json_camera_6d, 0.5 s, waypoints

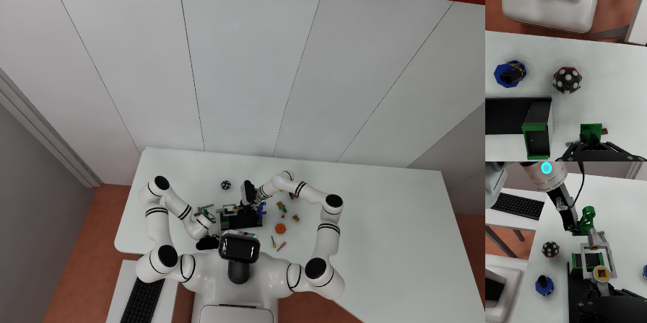R -10 222 1351, -52 48 71, -11 -86 50, 16. L -169 279 1369, -6 14 99, -99 8 -8, 10. Camera 1423, 3 -51 -86
{"right": {"position": [-0.010, 0.222, 1.351], "rotation": [-0.845, -0.182, -0.502, -0.112, -0.859, 0.500], "gripper": 0.016}, "left": {"position": [-0.169, 0.279, 1.369], "rotation": [0.094, 0.986, -0.138, -0.994, 0.084, -0.077], "gripper": 0.010}}

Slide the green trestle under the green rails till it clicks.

{"right": {"position": [0.000, 0.220, 1.351], "rotation": [-0.845, -0.185, -0.502, -0.111, -0.858, 0.502], "gripper": 0.000}, "left": {"position": [-0.169, 0.279, 1.369], "rotation": [0.093, 0.986, -0.138, -0.994, 0.083, -0.077], "gripper": 0.000}}
